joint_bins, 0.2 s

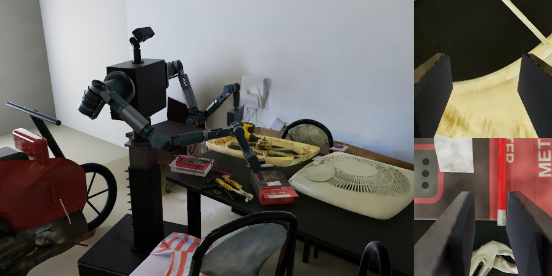R joints -37 88 53 -53 29 72 1, 683 -110 126, 40 20 -90, 45 -89 0, 19. L joints -112 -96 116 -110 -5 135 -23, 436 322 168, -2 4 -100, -11 -99 -3, 40. Camera 979 -1680 897, -32 88 -34, 94 34 0

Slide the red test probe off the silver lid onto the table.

125 125 126 114 128 134 134 56 122 113 152 145 134 127 121 123
